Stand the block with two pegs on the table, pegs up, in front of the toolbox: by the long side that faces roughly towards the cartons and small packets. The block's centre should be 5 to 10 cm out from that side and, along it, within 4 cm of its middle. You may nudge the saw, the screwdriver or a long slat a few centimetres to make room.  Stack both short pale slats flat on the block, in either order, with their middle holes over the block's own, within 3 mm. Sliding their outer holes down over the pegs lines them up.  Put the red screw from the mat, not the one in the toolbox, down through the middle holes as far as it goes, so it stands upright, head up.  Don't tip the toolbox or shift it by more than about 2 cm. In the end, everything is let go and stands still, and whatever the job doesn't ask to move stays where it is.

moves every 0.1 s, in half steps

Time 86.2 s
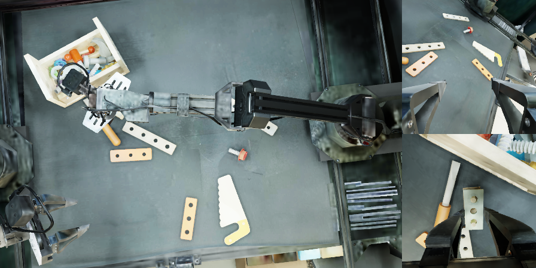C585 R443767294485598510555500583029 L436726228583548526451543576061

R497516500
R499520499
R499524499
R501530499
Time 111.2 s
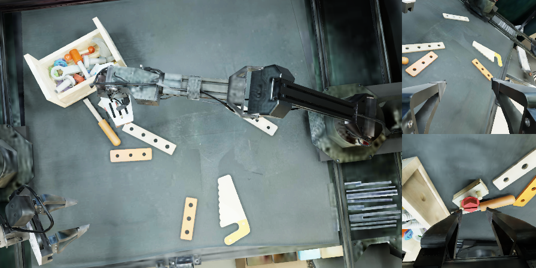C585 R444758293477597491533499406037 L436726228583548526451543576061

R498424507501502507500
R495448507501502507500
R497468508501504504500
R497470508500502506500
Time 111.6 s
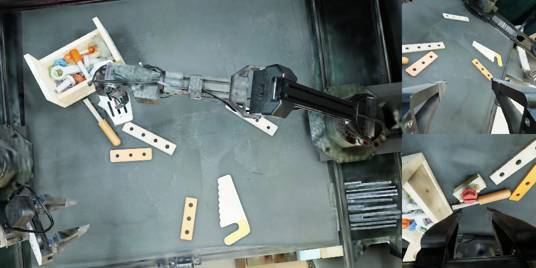C585 R444754293477597491533499406037 L436726228583548526451543576061

R497470508500502506500
R494470508501502507500
R497476508
R499486501
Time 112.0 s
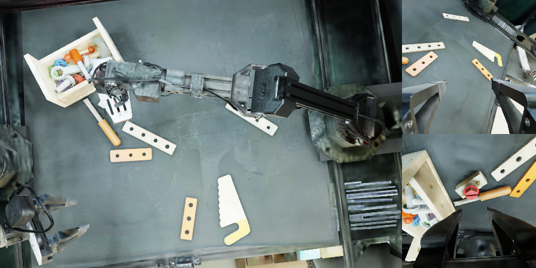C585 R443750294475596491532500405037 L436726228583548526451543576061

R499492501
hold
R501504499
hold
R501504501
R501504501
R501504499
hold
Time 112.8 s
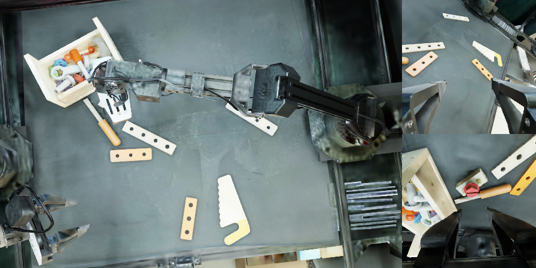C585 R443750294474596492532500405037 L436726228583548526451543576061

hold
hold
hold
hold
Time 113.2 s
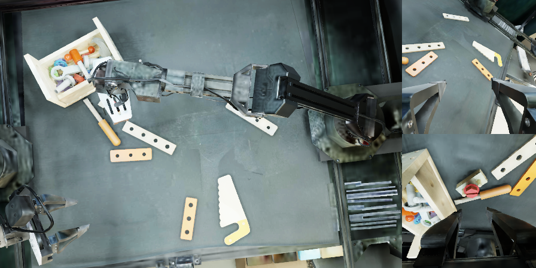C585 R443750294474596492532500405037 L436726228583548526451543576061

hold
hold
hold
hold
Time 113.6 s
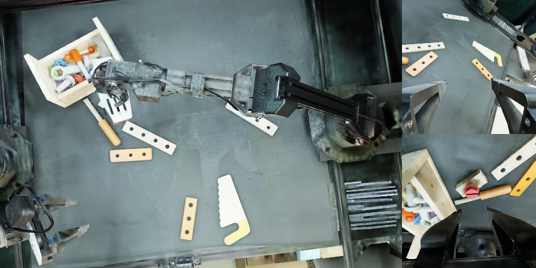C585 R443750294474596492532500405037 L436726228583548526451543576061

hold
hold
hold
hold
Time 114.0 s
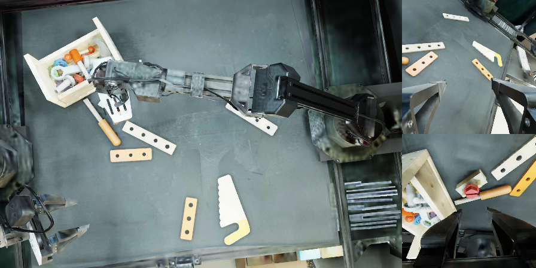C585 R443750294474596492532500405037 L436726228583548526451543576061

done
